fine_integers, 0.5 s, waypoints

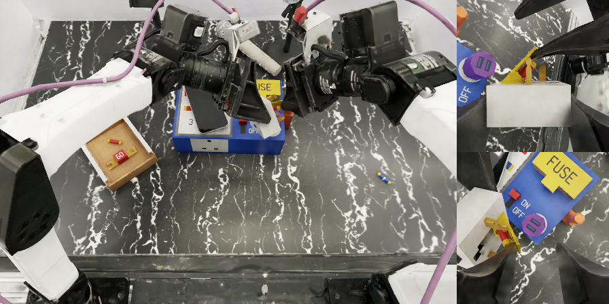R 348 -125 217, 51 52 -69, 63 -77 -12, 44. L 325 -57 209, -4 -93 -37, -71 -23 66, 72. Camera -2 1 717, 42 0 -91, 0 -100 0
34784,-12537,21707,-24623,-8157,-9881,4416,32460,-5744,20893,18168,-7848,4813,7209

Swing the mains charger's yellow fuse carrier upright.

37807,-12677,19910,-24899,-8198,-10305,4370,32069,-5726,21195,17951,-7886,4691,3097
